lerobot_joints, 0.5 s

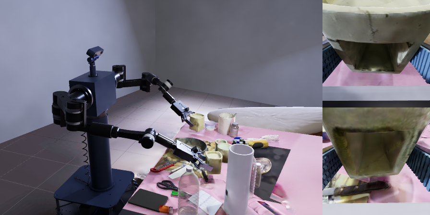R joints -7 48 -51 94 22 -8, 893 -404 88, 86 17 -47, 21 -98 3, 73. L joints 2 50 -91 131 -42 132, 727 143 71, 79 -30 -54, -35 -94 0, 77. Torso joints 27. Base. Camera 1008 -1740 880, -25 90 -34, 96 27 0
{"right_j1.pos": -6.7, "right_j2.pos": 47.6, "right_j3.pos": -51.5, "right_j4.pos": 94.1, "right_j5.pos": 21.6, "right_j6.pos": -7.8, "right_grip.pos": 86, "left_j1.pos": 2.1, "left_j2.pos": 49.7, "left_j3.pos": -90.8, "left_j4.pos": 130.7, "left_j5.pos": -41.9, "left_j6.pos": 131.5, "left_grip.pos": 91, "t1.pos": 26.9, "forward.pos": 0.0, "left.pos": 0.0, "turn_left.pos": 0.0}

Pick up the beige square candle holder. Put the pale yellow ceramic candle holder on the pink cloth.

{"right_j1.pos": -6.6, "right_j2.pos": 44.4, "right_j3.pos": -49.1, "right_j4.pos": 130.0, "right_j5.pos": 29.5, "right_j6.pos": -47.4, "right_grip.pos": 73, "left_j1.pos": -0.5, "left_j2.pos": 52.0, "left_j3.pos": -95.8, "left_j4.pos": 136.7, "left_j5.pos": -52.3, "left_j6.pos": 120.1, "left_grip.pos": 79, "t1.pos": 26.9, "forward.pos": 0.0, "left.pos": 0.0, "turn_left.pos": 0.0}
